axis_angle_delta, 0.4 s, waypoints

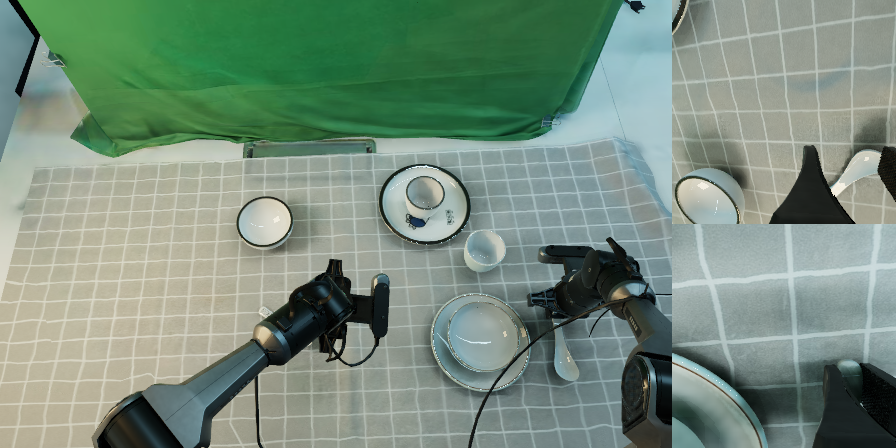R 310 -350 21, 1 1 -100, -3 -100 -1, 16. L 289 61 116, 28 -3 -96, -95 11 -28, 44. Camera 30 37 971, 44 2 -90, 1 -100 -2

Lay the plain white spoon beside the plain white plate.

right position: -0.3 -0.4 -0.5; rotation: -0.56 0.48 0.68 0.8; gripper: 0.0
left position: -0.1 0.1 -0.1; rotation: 0.71 0.71 0.00 0.3; gripper: 4.5
